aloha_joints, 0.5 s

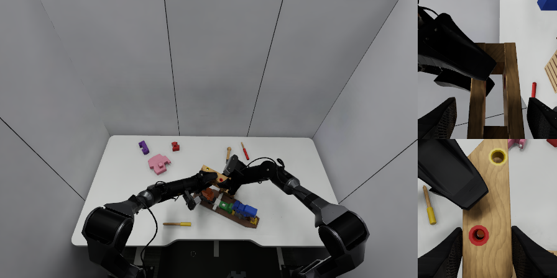R joints 29 96 -68 45 42 -66, 316 -14 205, 21 68 -70, 93 -36 -7, 39. L joints -17 94 -41 64 -53 62, 317 29 205, 38 -90 -22, 4 25 -97, 62. Camera -101 59 970, 63 -2 -77, 0 -100 2
[-0.301, 1.642, -0.717, 1.121, -0.929, 1.076, 0.62, 0.514, 1.678, -1.195, 0.794, 0.729, -1.157, 0.39]

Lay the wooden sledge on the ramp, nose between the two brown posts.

[-0.312, 1.653, -0.722, 1.102, -0.912, 1.091, 0.62, 0.514, 1.678, -1.195, 0.794, 0.729, -1.157, 0.00]
